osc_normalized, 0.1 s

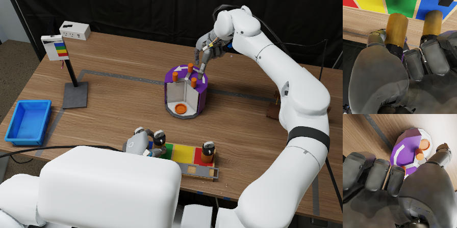R 651 -77 238, -32 1 -95, -94 -16 31, 94, tips -35 -103 244, -34 -217 244, -3 -139 141, 17 -141 135, 35 -148 125. L 388 38 116, 43 -38 -82, 66 75 0, 38, tips -62 142 224, -62 193 226, -30 149 127, -9 151 124, 10 157 116. Camera -168 -104 1093, 58 10 -81, 17 -98 0

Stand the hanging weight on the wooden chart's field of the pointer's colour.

[0.000, 0.000, 0.000, 0.000, 0.000, 0.000, -1.00, 0.000, 0.000, 0.000, 0.000, 0.000, 0.000, 0.000, 0.000, 0.000, 0.000, 0.000, 0.000, 0.000, 0.000, 0.000, 0.011, -0.007, -0.032, 0.002, 0.002, 0.014, 1.00, 0.000, 0.000, 0.000, 0.000, 0.000, 0.000, 0.000, 0.000, 0.000, 0.000, 0.000, 0.000, 0.000, 0.000, 0.000]
